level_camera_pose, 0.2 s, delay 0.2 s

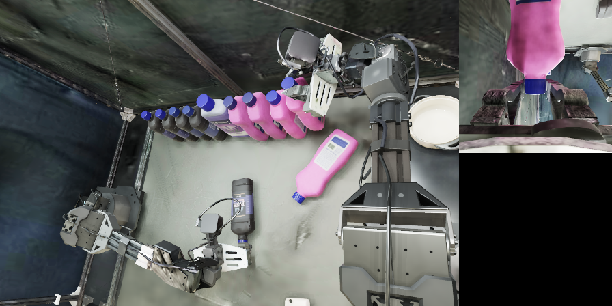R -185 559 362, -88 36 32, -33 3 -94, 30. L -432 775 40, 0 94 34, -100 0 2, 53. Camera 823, -48 81 34, 86 51 0
R454640341412536532467503406030 L392694260500594534400500502053

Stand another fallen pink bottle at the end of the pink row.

R454646340412535532466501406000 L392697262500594534400500501054
